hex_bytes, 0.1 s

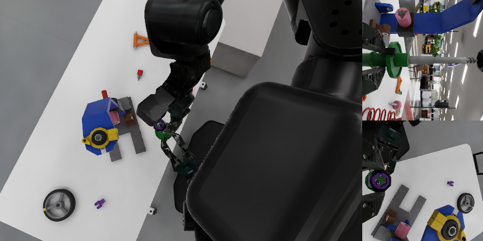R -62 649 103, -33 88 -34, -75 -3 66, 37. L -55 847 95, -54 -1 84, 84 -1 54, 25. Camera 958, 0 98 18, 100 0 0

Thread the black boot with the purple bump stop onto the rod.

7F47FE811800800800FFF800800800800800800FFF
